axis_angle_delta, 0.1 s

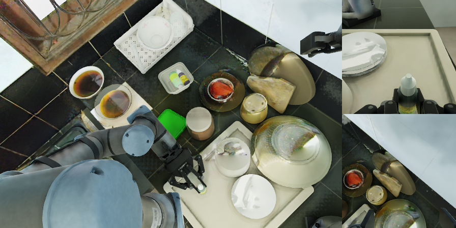R 362 -226 419, 42 0 -91, 0 -100 0, 88. L 135 77 45, -57 -57 -59, -70 71 0, 26. Camera 11 -17 887, 41 22 -89, 8 -97 -21

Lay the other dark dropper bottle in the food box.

right position: 0.0 0.0 0.0
left position: 0.2 0.2 1.0; rotation: 0.61 0.79 -0.04 0.1; gripper: 0.0
